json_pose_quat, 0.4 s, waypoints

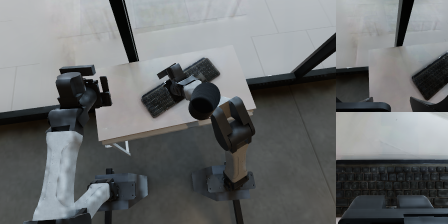R 407 -54 39, 39 23 -89, 51 -86 0, 0. L 336 240 262, 74 -3 -67, -2 -100 3, 73. Camera 28 9 921, 33 -2 -94, -8 -100 0
{"right": {"position": [0.407, -0.054, 0.039], "rotation": [0.064, -0.938, -0.257, -0.224], "gripper": 0.000}, "left": {"position": [0.336, 0.240, 0.262], "rotation": [0.016, 0.914, -0.003, 0.405], "gripper": 0.073}}

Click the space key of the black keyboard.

{"right": {"position": [0.398, -0.059, 0.009], "rotation": [0.056, -0.946, -0.259, -0.188]}}
